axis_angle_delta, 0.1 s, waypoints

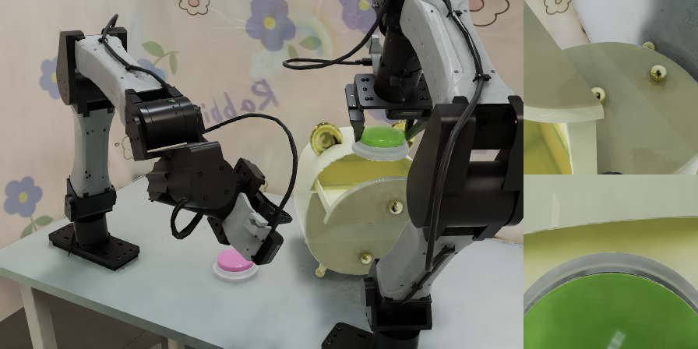R 142 -217 305, 41 26 -87, 54 -84 1, 75. L -27 -141 215, 74 -48 -47, -32 36 -88, 0. Camera -587 -455 549, 78 49 -39, 53 -85 0

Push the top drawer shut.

right position: 0.1 -1.0 0.3; rotation: 0.15 -0.17 -0.97 3.1; gripper: 6.9
left position: 0.9 -2.1 -1.2; rotation: 0.84 -0.13 -0.52 3.4
